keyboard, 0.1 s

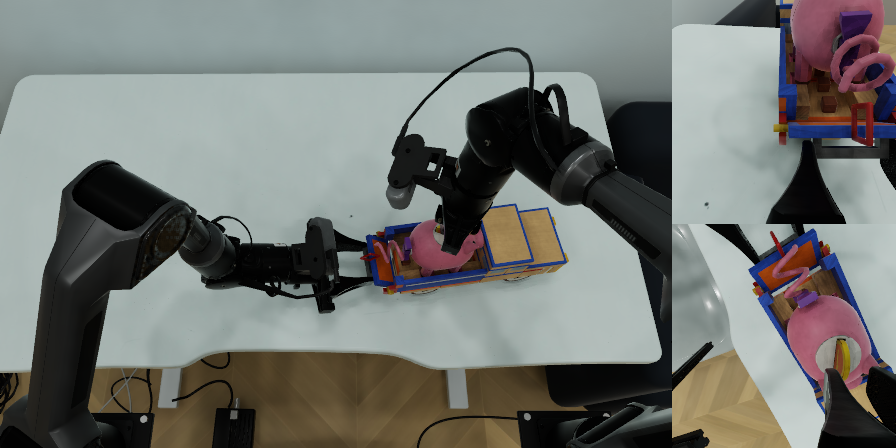R 160 630 282, 0 100 0, 35 0 94, 23. L 48 761 268, 93 35 14, 15 1 -99, 50. Camera 854, 1 92 40, 100 -1 0

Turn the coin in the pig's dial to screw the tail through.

R> x1 L> x43
